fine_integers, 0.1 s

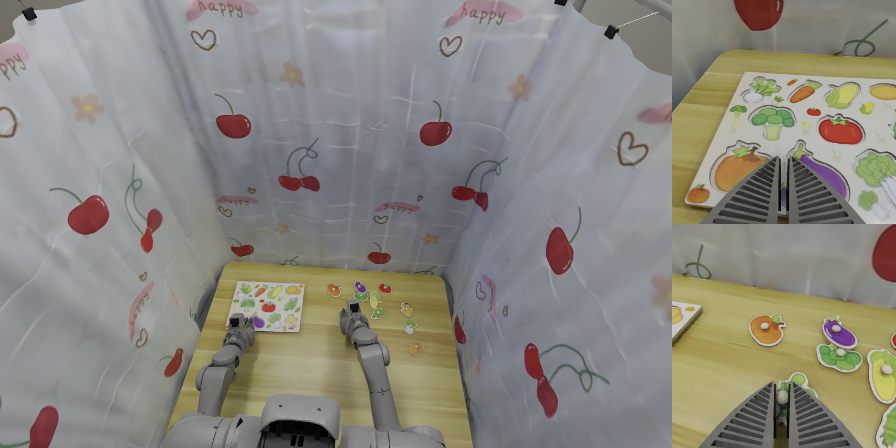R 543 -70 43, 69 20 -69, 27 -96 0, 12. L 481 322 26, 74 9 -66, 12 -99 -1, 7. Camera -91 -65 1277, 67 4 -74, 7 -100 0
54349,-6971,4302,-27672,-3799,-11760,1197,48055,32238,2571,-28085,-1663,-12692,674

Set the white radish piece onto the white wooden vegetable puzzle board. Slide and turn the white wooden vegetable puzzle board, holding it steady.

54583,-4071,4727,-27340,-4587,-11614,0,47039,30594,2558,-28077,-1669,-12687,0
